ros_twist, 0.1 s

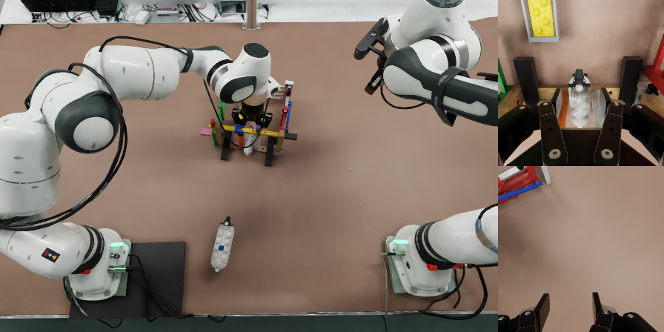R 446 -353 301, 14 -4 -99, 74 -66 13, 52. L 414 18 75, -18 4 -98, -16 -99 -1, 50. Camera -85 30 1055, 34 0 -94, -1 -100 0

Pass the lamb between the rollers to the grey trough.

right_twist: {linear: {x: 0.073, y: -0.220, z: 0.018}, angular: {x: 0.14, y: 0.21, z: -1.15}}
right_gripper: {position: 0.052}
left_twist: {linear: {x: 0.000, y: 0.000, z: 0.000}, angular: {x: 0.00, y: 0.00, z: 0.00}}
left_gripper: {position: 0.050}
